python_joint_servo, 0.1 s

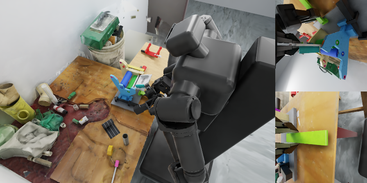R joints -51 -47 119 -129 98 17 76, 241 -91 45, 58 8 -81, -11 99 2, 26. L joints 34 29 -39 -138 106 -4 20, 223 -55 192, 60 -74 -29, 48 4 88, 6. Camera -1 540 1028, 25 -52 -82, -90 -44 0
right.servo_j([-0.888, -0.817, 2.070, -2.244, 1.714, 0.293, 1.334])
right.gripper.move(0.026)
left.servo_j([0.588, 0.497, -0.676, -2.410, 1.845, -0.069, 0.350])
left.gripper.move(0.006)

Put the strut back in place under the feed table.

right.servo_j([-0.835, -0.866, 2.070, -2.292, 1.777, 0.403, 1.335])
right.gripper.move(0.000)
left.gripper.move(0.000)
